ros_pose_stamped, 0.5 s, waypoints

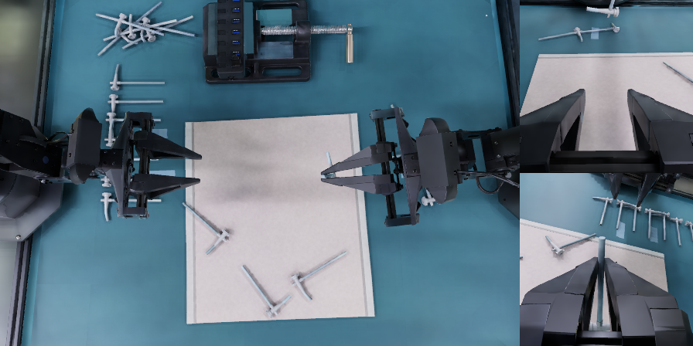R -26 -76 178, -6 96 -27, 97 12 20, 3. L -4 124 133, -1 -99 -16, -100 1 1, 29. Camera -159 4 784, 22 3 -97, 0 -100 -3
right_pose: {position: {x: -0.0263, y: -0.0759, z: 0.1782}, orientation: {x: -0.480, y: -0.638, z: -0.456, w: 0.394}}
right_gripper: {position: 0.0029}
left_pose: {position: {x: -0.0038, y: 0.1239, z: 0.1334}, orientation: {x: 0.538, y: -0.538, z: 0.453, w: 0.465}}
left_gripper: {position: 0.0294}

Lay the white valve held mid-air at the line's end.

right_pose: {position: {x: 0.0033, y: 0.0057, z: 0.1995}, orientation: {x: -0.491, y: -0.489, z: -0.512, w: 0.507}}
right_gripper: {position: 0.0000}
left_pose: {position: {x: 0.0009, y: 0.0823, z: 0.1442}, orientation: {x: 0.494, y: -0.496, z: 0.506, w: 0.504}}
left_gripper: {position: 0.0300}
